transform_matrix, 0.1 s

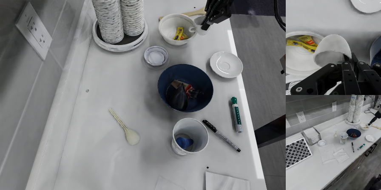R 567 -190 134, 31 19 -93, -15 98 15, 8. Camera 748 307 573, 3 -45 -89, -100 -5 0
matrix: -0.937 -0.150 0.315 0.567 -0.092 0.977 0.193 -0.190 -0.337 0.152 -0.929 0.134; gripper: 0.008

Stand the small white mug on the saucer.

matrix: -0.866 -0.176 0.468 0.514 -0.144 0.984 0.104 -0.145 -0.479 0.022 -0.877 0.138; gripper: 0.000
